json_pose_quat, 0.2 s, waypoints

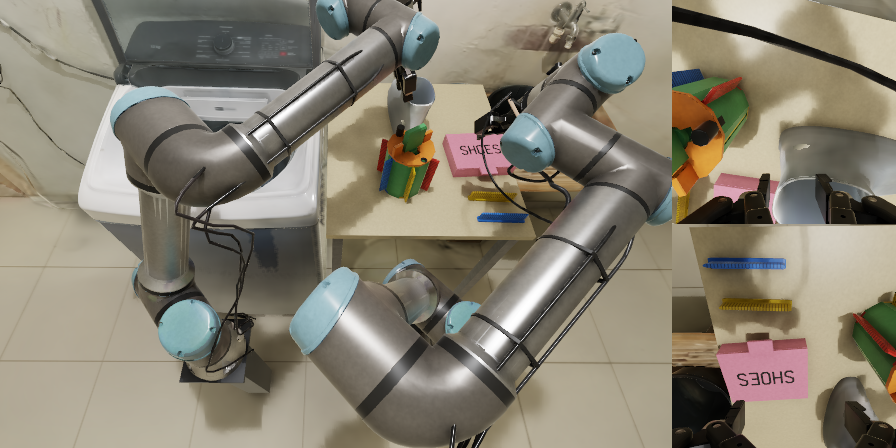R 374 -367 1078, 48 -1 -88, 2 100 0, 88. L 533 -176 1070, 3 -29 -96, 98 21 -4, 43. Camera -184 3 1611, 52 -1 -85, 0 -100 2
{"right": {"position": [0.374, -0.367, 1.078], "rotation": [0.246, 0.010, 0.969, -0.001], "gripper": 0.088}, "left": {"position": [0.533, -0.176, 1.070], "rotation": [0.103, 0.618, 0.772, -0.107], "gripper": 0.043}}

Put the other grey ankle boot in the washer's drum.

{"left": {"position": [0.530, -0.221, 1.078], "rotation": [0.092, 0.696, 0.706, -0.093], "gripper": 0.044}}
